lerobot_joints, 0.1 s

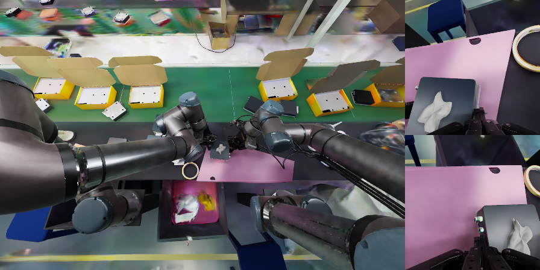R joints 91 -92 138 -119 -68 9, 279 -149 52, -27 37 -89, 24 92 31, 0. L joints 34 -71 119 -140 -118 -51, 292 -28 52, -37 -29 -88, 1 95 -31, 0. Camera 82 4 753, 37 0 -93, 0 -100 0
{"right_j1.pos": 90.8, "right_j2.pos": -91.6, "right_j3.pos": 137.8, "right_j4.pos": -118.8, "right_j5.pos": -67.6, "right_j6.pos": 9.2, "right_grip.pos": 0, "left_j1.pos": 34.5, "left_j2.pos": -70.9, "left_j3.pos": 119.3, "left_j4.pos": -139.8, "left_j5.pos": -118.1, "left_j6.pos": -51.4, "left_grip.pos": 0}

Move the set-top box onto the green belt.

{"right_j1.pos": 91.2, "right_j2.pos": -83.8, "right_j3.pos": 129.3, "right_j4.pos": -117.8, "right_j5.pos": -67.5, "right_j6.pos": 7.9, "right_grip.pos": 0, "left_j1.pos": 39.3, "left_j2.pos": -67.3, "left_j3.pos": 112.6, "left_j4.pos": -135.5, "left_j5.pos": -118.1, "left_j6.pos": -47.5, "left_grip.pos": 0}
